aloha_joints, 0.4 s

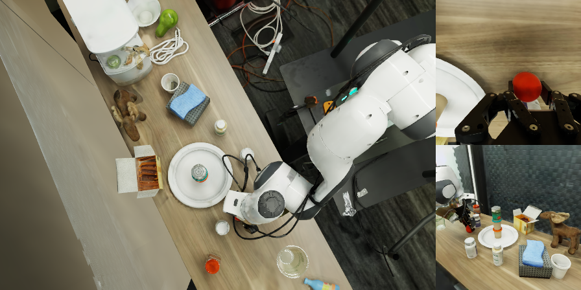R joints 14 19 6 -132 -15 163 23, 545 200 26, 21 3 -98, -15 99 0, 42. Camera 592 142 1321, -4 -14 -99, -95 32 0
[0.239, 0.335, 0.096, -2.301, -0.264, 2.836, 0.404, 0.51]

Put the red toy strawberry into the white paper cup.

[0.236, 0.324, 0.100, -2.307, -0.260, 2.831, 0.400, 0.02]
